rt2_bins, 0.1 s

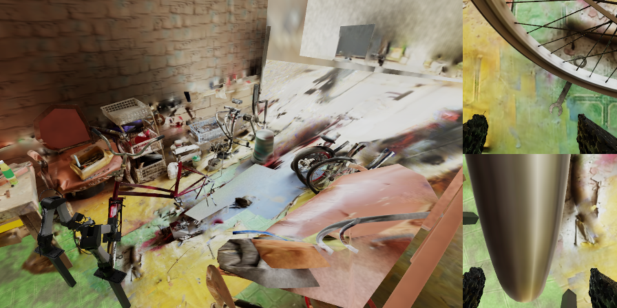R 217 -114 -285, 16 39 -91, 55 -80 -25, 77. L 304 236 -422, 45 -23 -86, -52 -85 -5, 65. Camera -577 -1343 1269, 79 27 -55, 32 -95 0

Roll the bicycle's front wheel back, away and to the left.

0 128 128 127 127 129 129 49 119 128 104 129 134 121 95
